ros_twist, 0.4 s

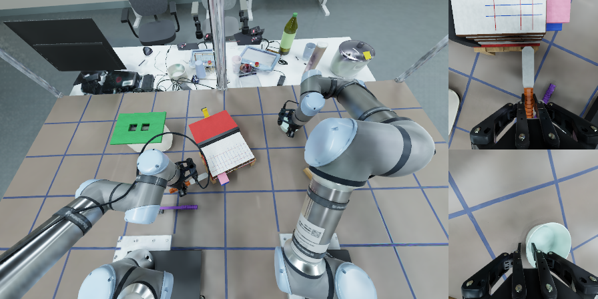R 639 -376 40, 19 -7 -98, 92 -33 21, 27. L 332 181 109, 0 0 -100, -91 -41 0, 21. Camera 181 -34 810, 42 3 -91, -2 -100 -5

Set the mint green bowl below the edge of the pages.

right_twist: {linear: {x: -0.001, y: 0.000, z: 0.000}, angular: {x: 0.00, y: 0.00, z: 0.00}}
right_gripper: {position: 0.028}
left_twist: {linear: {x: 0.000, y: 0.000, z: 0.000}, angular: {x: 0.00, y: 0.00, z: 0.00}}
left_gripper: {position: 0.000}
